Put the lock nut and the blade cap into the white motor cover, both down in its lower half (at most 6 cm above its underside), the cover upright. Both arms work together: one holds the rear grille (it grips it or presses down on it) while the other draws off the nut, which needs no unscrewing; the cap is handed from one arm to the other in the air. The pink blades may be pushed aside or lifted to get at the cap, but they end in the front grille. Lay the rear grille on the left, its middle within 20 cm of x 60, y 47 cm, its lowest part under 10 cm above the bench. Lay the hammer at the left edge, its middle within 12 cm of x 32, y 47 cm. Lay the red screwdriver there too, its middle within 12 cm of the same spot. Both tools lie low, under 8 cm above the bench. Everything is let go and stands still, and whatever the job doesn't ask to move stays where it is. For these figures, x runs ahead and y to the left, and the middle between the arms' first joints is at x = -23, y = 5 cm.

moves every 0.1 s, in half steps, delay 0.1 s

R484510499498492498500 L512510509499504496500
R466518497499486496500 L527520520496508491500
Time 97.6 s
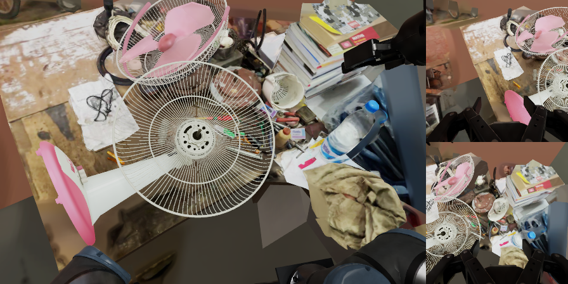C559 R579583347494588547599498515087 L401586316495589546599498514088

R422544492496466489500 L561550543490520480489
R384564486495448485500 L593574566484528470489
R349584481494432480494 L619596586479538461481
R327596479493420476494 L639612598477542454481
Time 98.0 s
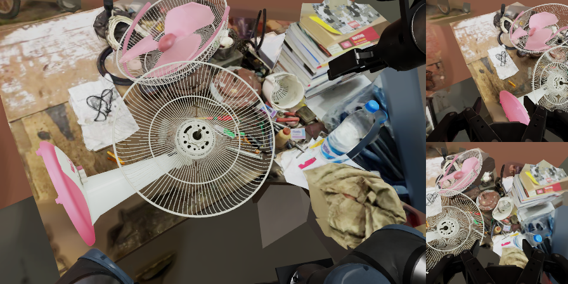C559 R569589346491589545595494530087 L408592322507591542599490506083

R313604478491414476491 L650620604475546452478
R305608476491412474490 L655622608474548450484
R301612475491410474493 L658622606474548450480
R299612473491410474494 L656620606476548450484
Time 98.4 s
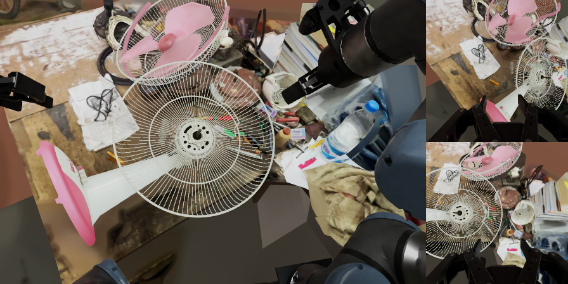C559 R546601344486592537577487562079 L426607334532590529595469490065

R301614473492406472493 L631600588480540459485
R301616475490402471494 L606582571483532466489
R310622481492424478500 L572554547488522477493
R318626489495448485500 L543532529493514486500
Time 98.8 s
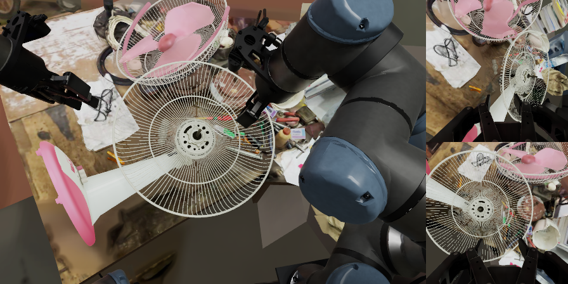C559 R523615342484595528546482587073 L441619345551585514585453478051

R350610494498470491500 L523516515497508493500
R382594498499486496500 L512508509
R422564500498494498500 L505502505
R453540501 L504500503
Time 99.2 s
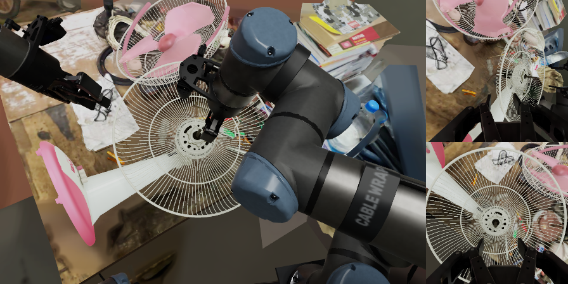C559 R505628341484596525534482592072 L444621346553584511583450476050

R475522501
R488512500
R494506499
hold
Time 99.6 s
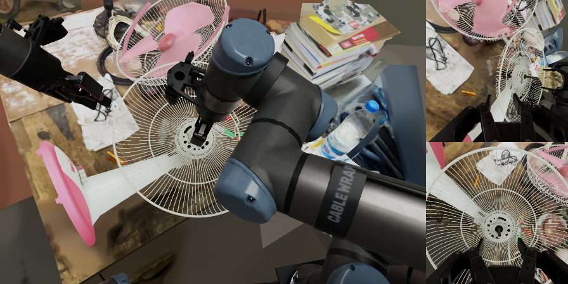C559 R502631341485596524534482592072 L444621347554584511583450476050

hold
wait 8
R499518506 L510520502498498500500
R496536509 L522538504
R490572518 L537564508
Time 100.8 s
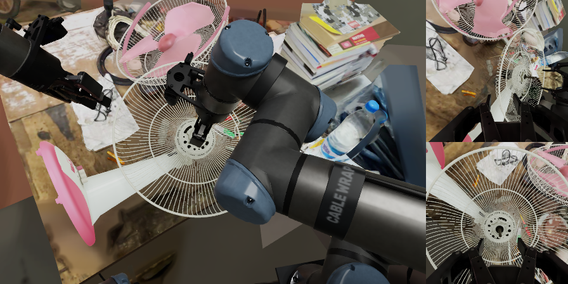C559 R502631341485596524534482592072 L444621347553584512583450476050

R485600525500502502500 L551586509496500497500
R485600523 L551584509
R487590522 L547576508
R490574518 L536552505498500500460
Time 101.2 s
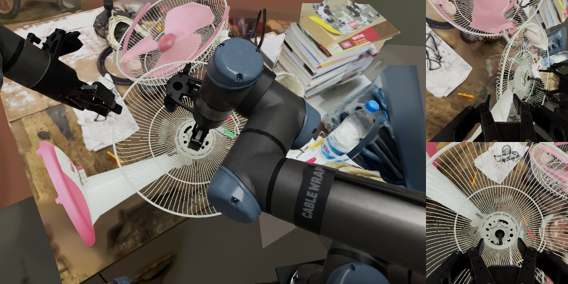C559 R500642344484596524535483592072 L450631348554584511583449477050

R491560514 L524532503500500500460
R494542511 L514518503500500500460
R496528507 L508510502
R497516504500500500460 L504506501500500500460
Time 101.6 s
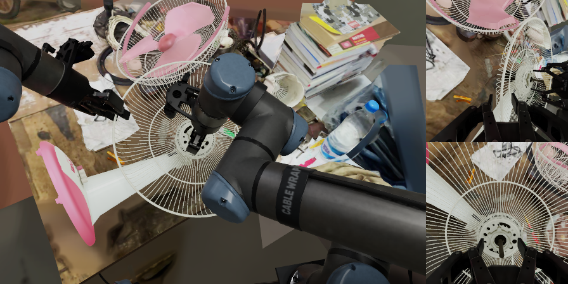C559 R500649345484596524535483592072 L452634348554584511583449477028

R500508502500500500460 L504504501500500500472
R500504500500500500460 L502502500500500500486
L502500500500500500490
R500500500500500500460 L500500500500500500494
